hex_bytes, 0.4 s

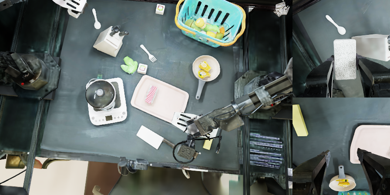R 174 852 83, 4 99 10, -93 0 36, 48. L -246 741 493, 15 95 29, 87 1 -50, 36. Camera 953, 1 98 21, 100 -1 0

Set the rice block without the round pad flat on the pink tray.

87E5CB81A7EE8BA7D25177B49B87BE7947F6927FFF
